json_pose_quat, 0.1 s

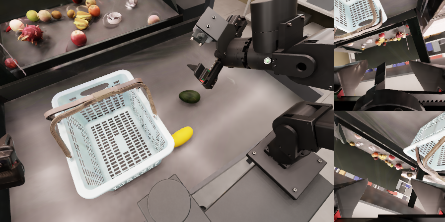R 279 -245 417, 87 5 -49, -28 87 -40, 84. L 275 205 473, 87 -21 -45, 34 92 22, 84. Camera 30 44 704, 45 -34 -82, -60 -80 0
{"right": {"position": [0.279, -0.245, 0.417], "rotation": [0.494, -0.229, 0.832, -0.105], "gripper": 0.084}, "left": {"position": [0.275, 0.205, 0.473], "rotation": [0.526, 0.204, 0.826, 0.000], "gripper": 0.084}}

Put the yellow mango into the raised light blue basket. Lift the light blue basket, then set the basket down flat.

{"right": {"position": [0.298, -0.246, 0.387], "rotation": [0.410, -0.335, 0.842, -0.107]}, "left": {"position": [0.294, 0.179, 0.476], "rotation": [0.464, 0.314, 0.828, -0.018]}}
